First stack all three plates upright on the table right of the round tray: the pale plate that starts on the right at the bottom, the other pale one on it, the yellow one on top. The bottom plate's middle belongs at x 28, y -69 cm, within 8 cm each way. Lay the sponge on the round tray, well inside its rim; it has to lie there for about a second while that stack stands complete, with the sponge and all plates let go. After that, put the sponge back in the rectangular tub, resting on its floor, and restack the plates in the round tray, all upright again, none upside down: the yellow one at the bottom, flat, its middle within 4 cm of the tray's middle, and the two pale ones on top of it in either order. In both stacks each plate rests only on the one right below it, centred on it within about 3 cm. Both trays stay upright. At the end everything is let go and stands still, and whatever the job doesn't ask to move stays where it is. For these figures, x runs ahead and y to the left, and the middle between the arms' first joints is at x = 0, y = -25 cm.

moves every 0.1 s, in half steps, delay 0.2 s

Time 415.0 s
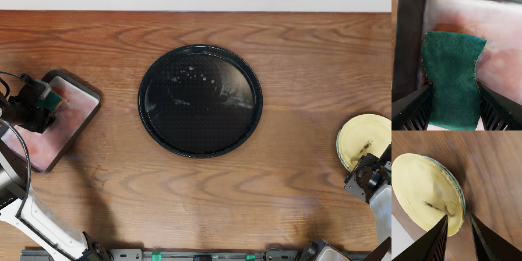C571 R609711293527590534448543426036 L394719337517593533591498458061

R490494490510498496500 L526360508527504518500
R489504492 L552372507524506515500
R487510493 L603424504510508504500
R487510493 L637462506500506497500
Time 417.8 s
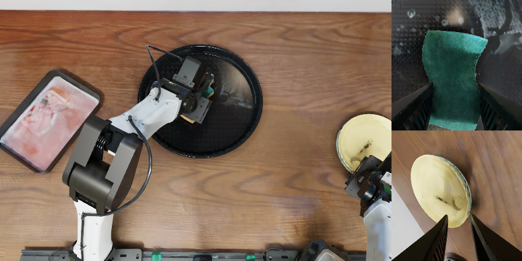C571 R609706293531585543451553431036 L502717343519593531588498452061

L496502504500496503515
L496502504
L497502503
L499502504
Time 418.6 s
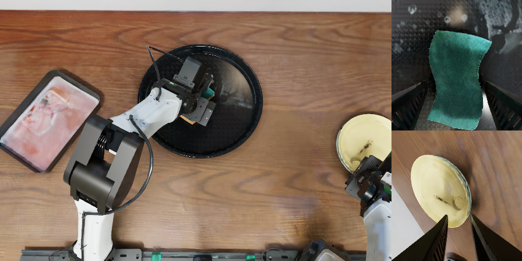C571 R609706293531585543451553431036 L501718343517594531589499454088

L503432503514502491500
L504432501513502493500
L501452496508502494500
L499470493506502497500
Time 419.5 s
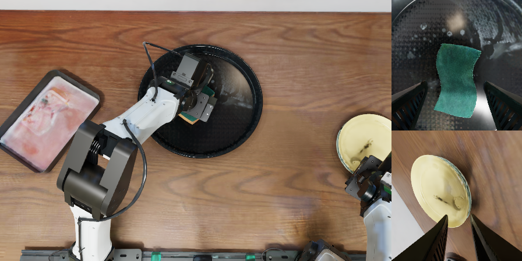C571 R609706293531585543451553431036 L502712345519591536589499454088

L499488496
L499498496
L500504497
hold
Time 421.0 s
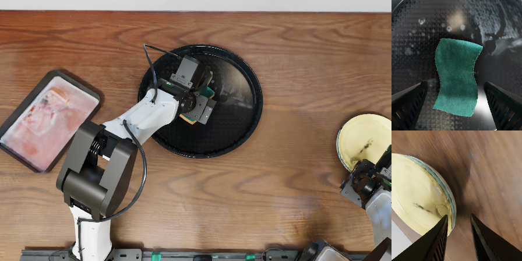C571 R607715290524591533447541425036 L501714343518592534589499454089

R510484518 L506526506
R510484518 L506524506
R510484518 L504524504
R507490513 L506524503
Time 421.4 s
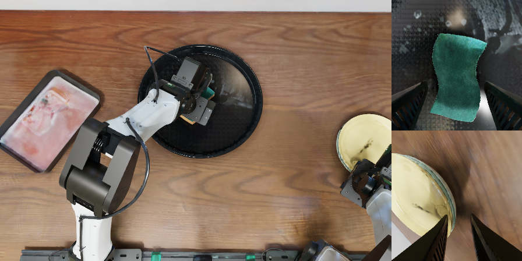C571 R608715291524591533447541425036 L501716343518593533589499454089

R506496506 L506524503
L506520503
L504506507
L503498508
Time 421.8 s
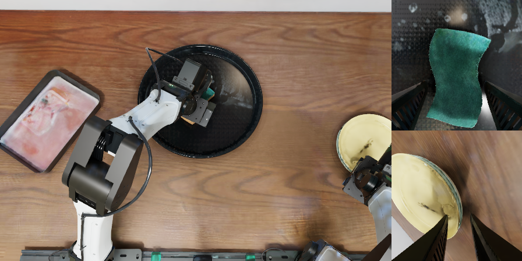C571 R609714292525591534448542426036 L501719343517593532589499455089

L503498506
hold
hold
hold
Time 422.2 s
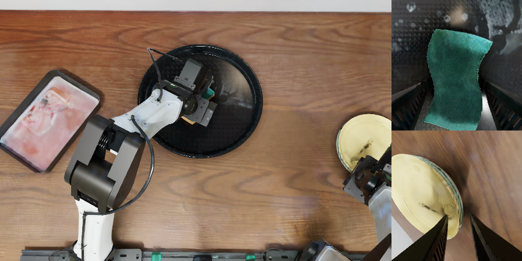C571 R609714293525591534448542426036 L502719343517593532590499455089

R499500501501500501464 L500500500500500500495
R499500501501500501464 L500500500500500500495
R499500501500500500489 L500500500500500500492
L500500500500500500492
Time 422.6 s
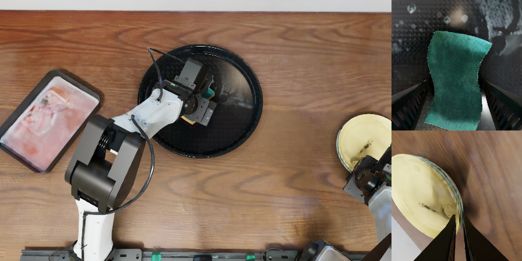C571 R609714293525591534448542426007 L502719344517593532590499455086

L500500500500500500492
L500500500500500500492
L500500500500500500492
L500500500500500500492
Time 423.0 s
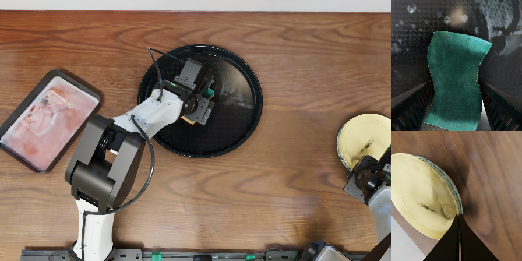C571 R609714293525591534448542426001 L502719344517593532590499455074

L500500500500500500492
L500500500500500500492
L499500499500500500492
L499502499499500501492
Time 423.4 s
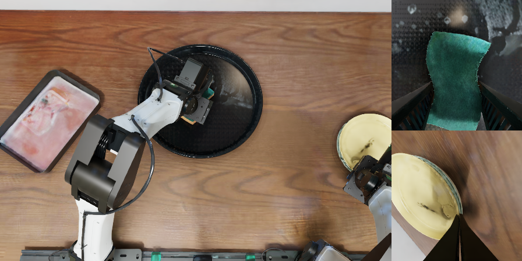C571 R609714293525591534447542426001 L502719344517593532590499456064

L499500499499500501492
L499500499500500500492
L499500499500500500495
L500500497500500500506
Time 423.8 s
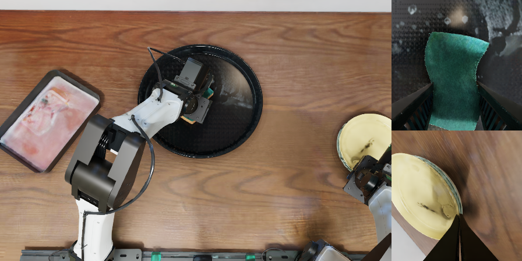C571 R609714293525591534447542426001 L502719344517593532590499456059

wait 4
R500484500506500497499 L499480499503500497500
R500470500513500493499 L500458500507500496500
R492440506524496484499 L497412500517500491500
R480424506532492479499 L494366500525498486500
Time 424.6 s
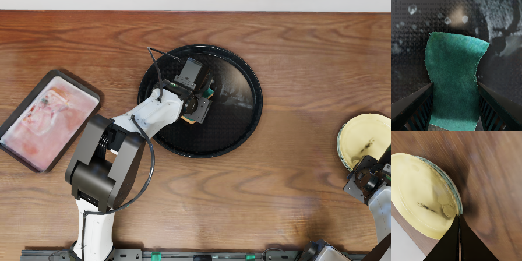C571 R609713293526590534448543427001 L502719344517593532590499456059

R438440512528476483499 L465354499527498487500
R404466520518462490499 L432372495523496491500
R369496531500446500499 L382428482507498501500
R352514536489438506499 L341470478499500510500
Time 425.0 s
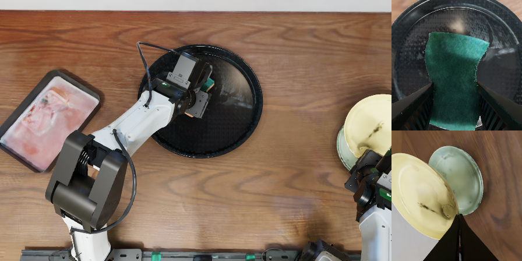C571 R605699298533578554461563433001 L501702344522588543590499456059

R346518542483436506499 L327488476494508511500
R350506552484438504499 L330488473494514511500
R350496558489442503499 L339482473499520510500
R350496558490446501499 L343482471500524508500
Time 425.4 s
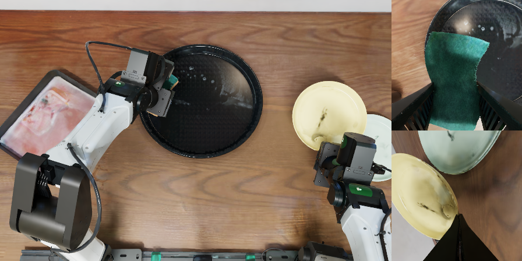C571 R579700305510581557488558419001 L474698342515590541592503461059

R350500555487450499499 L344482470500526506500
R353502555487454499499 L346484471500526503500
R355500556487460496499 L347482476503524500500
R356502555487462496499 L349476485507522499500
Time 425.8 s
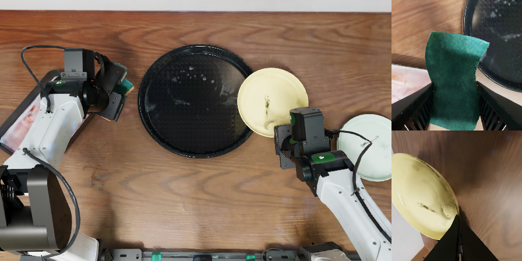C571 R549699316490586550520551416001 L441698336511593534591504459059

R362506552490468496499 L349478494510518499500
R370512549491472497499 L351488494508516497500
R407540535494480497499 L377514494507512496500
R437566524496488499499 L401534498508510497500
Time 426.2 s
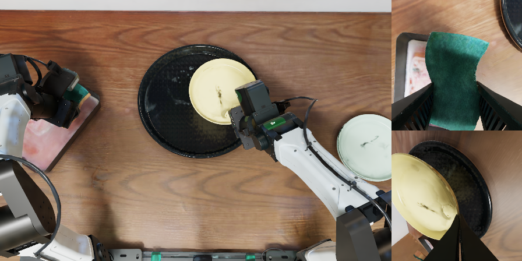C571 R527700325483589543537546419001 L416697333512594533591504458059

R473574507493496496499 L448566502507510496500
R492564500489498494499 L476584507508508497500
R500544500490500496499 L500580500503508491500
R499532504493500496499 L513576484491506486500
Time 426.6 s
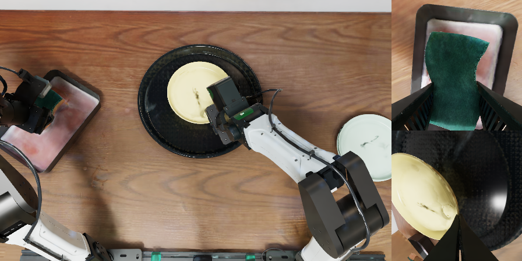C571 R516710328481591538544542421001 L400705333511593536590506457059

R499518504 L510554487491504486500
R500510503 L504540493494502489500
R503506500 L501522496500502492500
R503506500 L500508500503502494500
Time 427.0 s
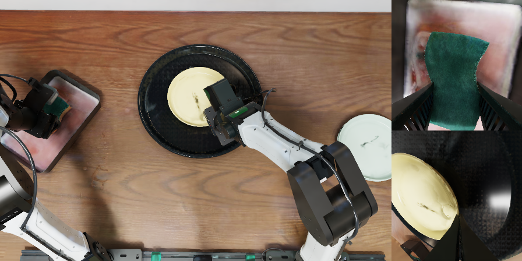C571 R516714329483592535545539419001 L400716332515594531590501456059

R501506499499500499535 L499498501506502494527
R501506499499500499535 L499498501506502494527
R503506497499500499519 L499498501504502496514
R503506497 L497498500504502496500
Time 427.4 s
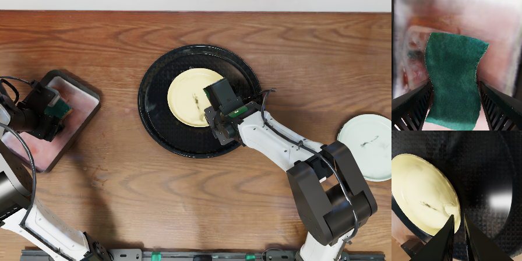C571 R516714329483592535545539419026 L401718332516594530590499456078

R503506497
R503504497
hold
hold
